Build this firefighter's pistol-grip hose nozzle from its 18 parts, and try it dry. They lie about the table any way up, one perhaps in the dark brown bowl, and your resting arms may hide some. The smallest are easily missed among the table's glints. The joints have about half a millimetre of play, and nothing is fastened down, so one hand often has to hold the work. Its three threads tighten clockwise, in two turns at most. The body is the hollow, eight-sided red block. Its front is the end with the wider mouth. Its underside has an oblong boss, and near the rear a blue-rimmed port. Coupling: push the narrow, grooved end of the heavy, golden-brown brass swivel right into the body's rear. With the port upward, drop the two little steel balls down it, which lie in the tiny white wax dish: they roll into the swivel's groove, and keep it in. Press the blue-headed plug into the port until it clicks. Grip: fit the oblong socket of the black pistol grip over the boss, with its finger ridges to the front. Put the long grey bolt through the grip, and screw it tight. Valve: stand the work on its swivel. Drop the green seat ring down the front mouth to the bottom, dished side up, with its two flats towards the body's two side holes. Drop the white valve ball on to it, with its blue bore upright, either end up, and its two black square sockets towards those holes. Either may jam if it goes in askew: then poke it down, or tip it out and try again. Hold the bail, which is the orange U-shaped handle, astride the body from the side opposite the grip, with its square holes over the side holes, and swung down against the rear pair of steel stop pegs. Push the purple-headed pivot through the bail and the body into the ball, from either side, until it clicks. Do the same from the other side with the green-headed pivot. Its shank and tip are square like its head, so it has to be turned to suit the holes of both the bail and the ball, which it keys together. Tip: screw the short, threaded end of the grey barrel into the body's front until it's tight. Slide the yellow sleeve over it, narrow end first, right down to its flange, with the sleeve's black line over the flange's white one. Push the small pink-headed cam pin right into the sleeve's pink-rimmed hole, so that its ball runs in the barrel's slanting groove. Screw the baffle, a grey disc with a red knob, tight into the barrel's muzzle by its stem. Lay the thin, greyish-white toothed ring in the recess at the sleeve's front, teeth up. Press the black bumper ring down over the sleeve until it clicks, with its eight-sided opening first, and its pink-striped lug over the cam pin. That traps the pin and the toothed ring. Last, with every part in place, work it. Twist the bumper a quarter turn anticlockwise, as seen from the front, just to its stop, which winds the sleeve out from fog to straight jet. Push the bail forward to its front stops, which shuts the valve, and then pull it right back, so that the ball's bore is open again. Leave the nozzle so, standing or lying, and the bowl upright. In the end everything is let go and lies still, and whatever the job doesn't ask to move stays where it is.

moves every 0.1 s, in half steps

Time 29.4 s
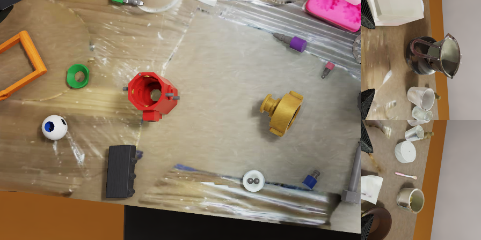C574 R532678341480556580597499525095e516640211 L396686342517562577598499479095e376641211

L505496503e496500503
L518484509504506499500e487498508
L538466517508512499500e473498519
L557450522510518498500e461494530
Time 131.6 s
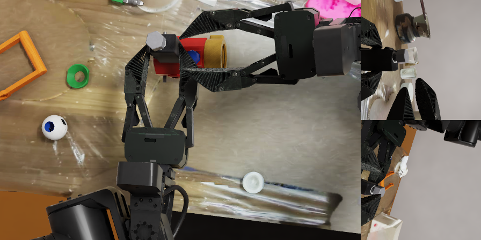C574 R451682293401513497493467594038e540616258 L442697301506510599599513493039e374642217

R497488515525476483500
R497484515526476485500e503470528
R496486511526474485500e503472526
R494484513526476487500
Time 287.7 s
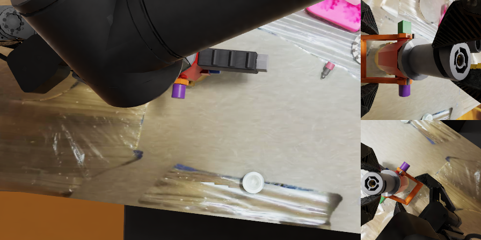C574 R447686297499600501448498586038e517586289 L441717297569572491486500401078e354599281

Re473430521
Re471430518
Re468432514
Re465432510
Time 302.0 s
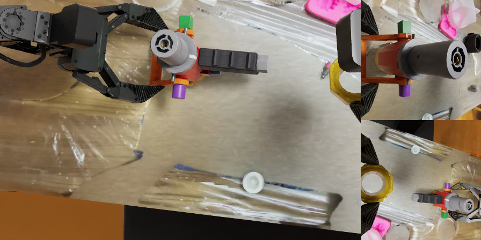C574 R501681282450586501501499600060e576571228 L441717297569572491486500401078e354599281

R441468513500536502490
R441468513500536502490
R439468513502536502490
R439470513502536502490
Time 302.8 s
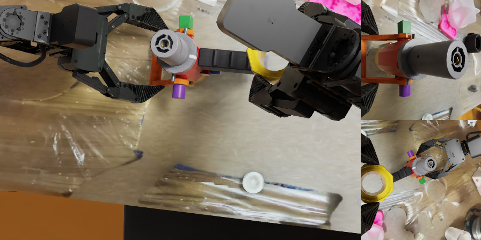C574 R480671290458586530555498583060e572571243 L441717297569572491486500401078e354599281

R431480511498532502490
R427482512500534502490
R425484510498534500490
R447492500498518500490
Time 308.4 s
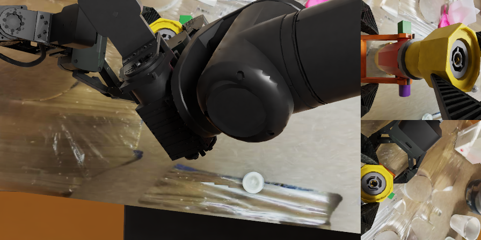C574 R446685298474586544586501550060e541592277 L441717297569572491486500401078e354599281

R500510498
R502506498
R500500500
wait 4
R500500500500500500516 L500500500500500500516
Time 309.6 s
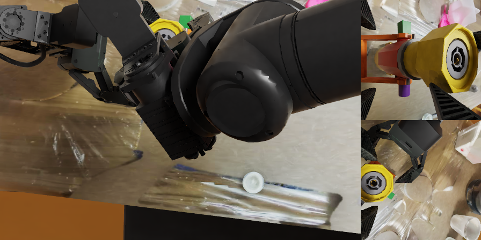C574 R446685298474586544587501550075e541592277 L441717297569572491486500401093e353598281

hold
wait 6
R508478488 L482482501
R514454477 L466464504
R530440476500492500491 L457444512502498498494
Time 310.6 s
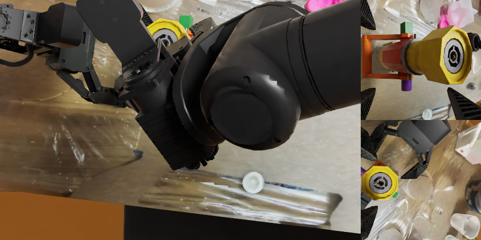C574 R448680295474586543586501551074e544589275 L437712297569572490486500401093e349595280

R543438482502484500491 L461430511501498496494
R556462496502476500483 L483422507499500484484
R558484504502470500488 L503420508497500474487
R547496512504480497492 L505448507498498480490
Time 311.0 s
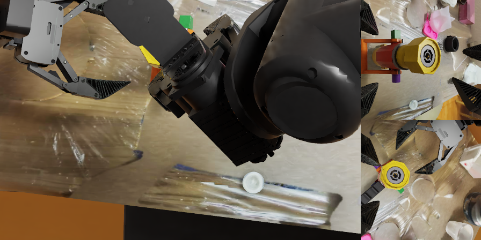C574 R457674293466586538575501566059e555579269 L435698297577563489486500401079e342590277

R541500511504478497491 L523462506498496478492
R537506503502468498493 L548462497496498470495
R547510512501466496491 L534480496499498482500
R543512514503464495494 L510498498
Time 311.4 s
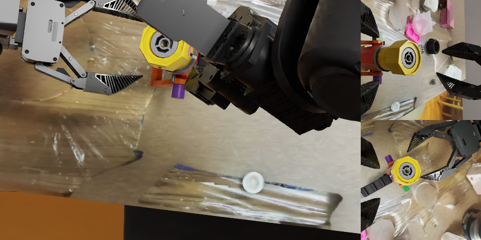C574 R464676293459587529557499582050e560573265 L441693297585552489487501401073e342593276

R541512513503464495492
R538514509501466496495
R536514510501466496493
R536516508501464496495
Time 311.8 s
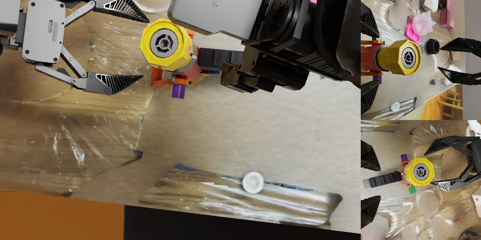C574 R471679294455587518533498594043e563570262 L441692297585552489487501401073e342593276

R534516508501464494493
R532516508501464496495
R528516507501464496494
R531520504501464494500
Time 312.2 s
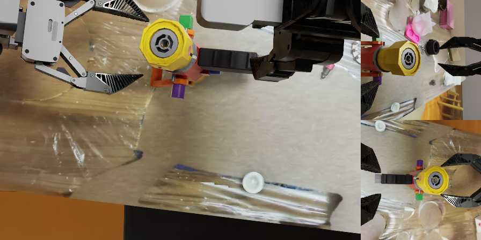C574 R476682295454589506506497600036e563568262 L441692297585552489487501401073e342593276

R529520505501462496494
R529522505501462496500
R531524504501464494494
R529522505501464494500
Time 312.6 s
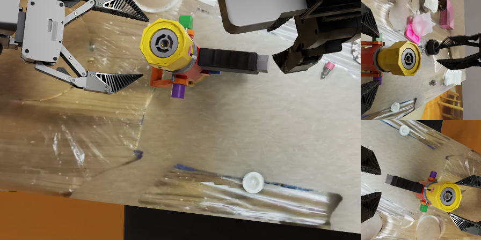C574 R482686295457590494479496598030e561567264 L441692297585552490487501401073e342593276

R529524505499462494495
R529526505499462494500
R531530502501462494500
R532532498501464494500
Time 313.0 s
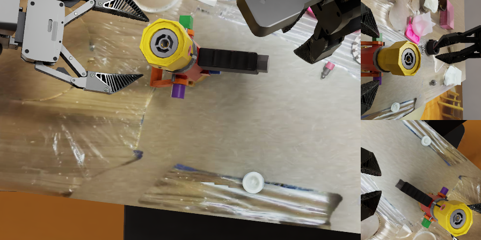C574 R487690297463592484453497588026e556568269 L441692297585552490487501401073e342593276

R532536498499462494500
R535540500499462494500
R539550501499462494500
R538552497499464494500
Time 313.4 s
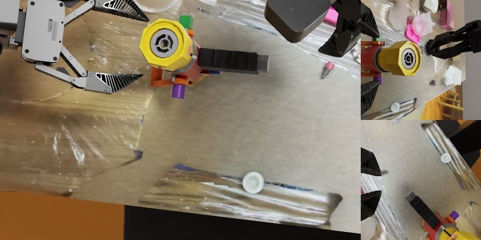C574 R494698298471593476431498573026e551571275 L441692297585552490487501401073e342593276

R526538495499478494500
R517532493499486496500
R515532493500488498500
R517534493498488498500
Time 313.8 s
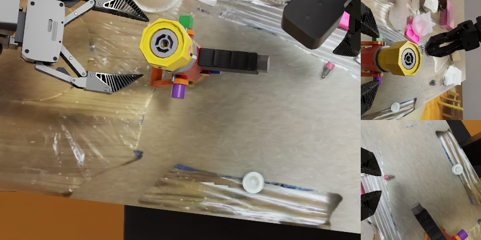C574 R497704297476593473424499565026e547575277 L441692297585552490487501401073e342593276

R513530494498490498500
R511524494500492498500
R509520492500494498500
R509518494500494498500
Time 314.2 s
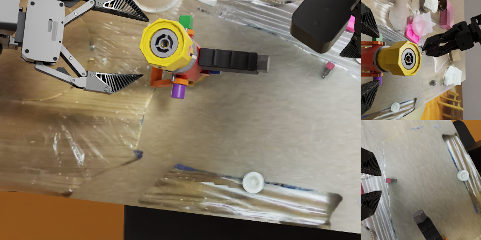C574 R499708297478593472421500561026e544578279 L441692297585552490487501401073e342593276

R507516495498494498500
R507516495498494498500
R507516495
R505510493
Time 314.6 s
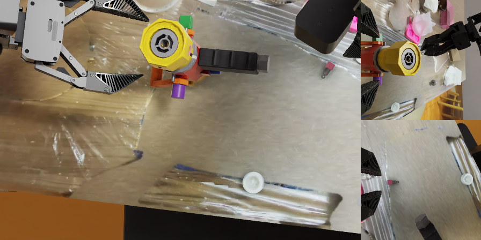C574 R500710297480593471419501559026e543580280 L441692297585552490487501401073e342593276

R503504493
R501502496
R501502496
R501502496
R501502494
R501502494
R501502496
R501502496
R501502496
R501502496
R501502496
R501502496
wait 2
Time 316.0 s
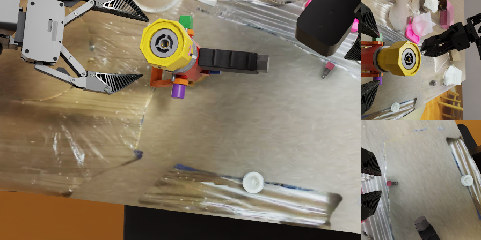C574 R500711297480593470419501559026e542581280 L441692297585552490487501401073e342593276

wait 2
R497516496502498500500 L514508499
R493528493 L526514497500502498500
R495526493502498500500 L526512495
R497522494 L520510496
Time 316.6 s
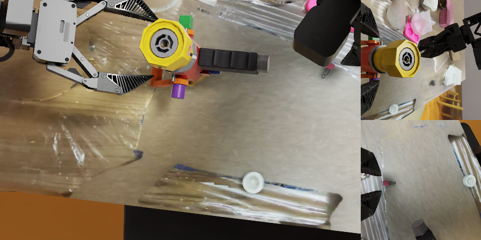C574 R499715296480594471418500557026e541583280 L444695297585551489487501401073e345595277

R497520496 L518510497
R497518496 L518508497
R500512498 L510506498
R500510498 L510504500
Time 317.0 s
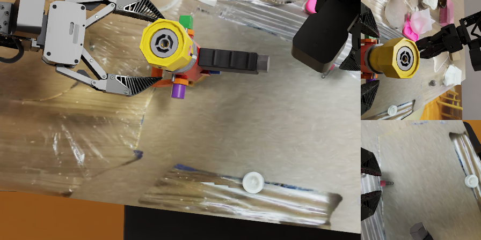C574 R499718295480594471418500557026e540585280 L446696296585551489487501401073e346597278

R498512498 L512506500
R498514498 L516508497
R498514498 L514508497
R500508500500500500473 L510504498498500500460
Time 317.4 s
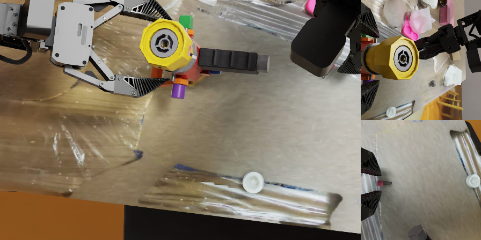C574 R498720294480594471418500557023e539587280 L449697296585551489487501401070e348598278

R500504502500500500473 L504502501500500500460
R501500504502500500481 L502500500500500500460
R501500504502500500490 L502500500500500500460
R500500502500500500490 L502500500500500500460
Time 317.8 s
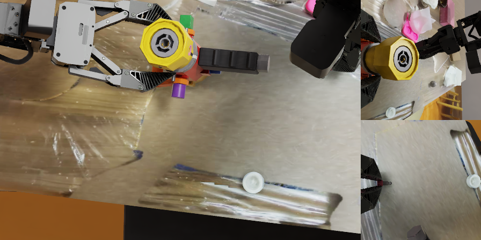C574 R498721294480594472418500557010e539587280 L449697296585551489487500401057e348598278

R502500502500500500490 L502500500500500500460
hold
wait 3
R500474502
R500450502
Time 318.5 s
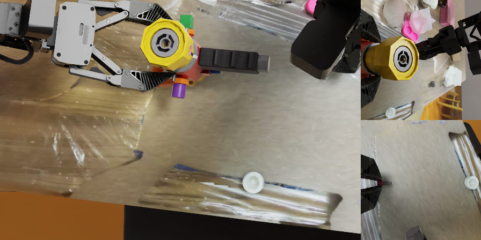C574 R498718293481594471418500557010e540584280 L449697296585551489487500401057e348598278

R485416505498512500490
R472398505496522501490
R464408503494530503490
R466426504494534503490
